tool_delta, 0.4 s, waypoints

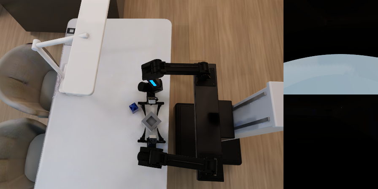R 61 1285 250, 0 5 -100, 100 4 0, 68. L 62 1285 155, 3 14 99, -100 -5 3, 68. Camera 1322, 0 96 29, 100 0 0

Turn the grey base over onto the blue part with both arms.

R500499506500501500486 L499502504499503500485
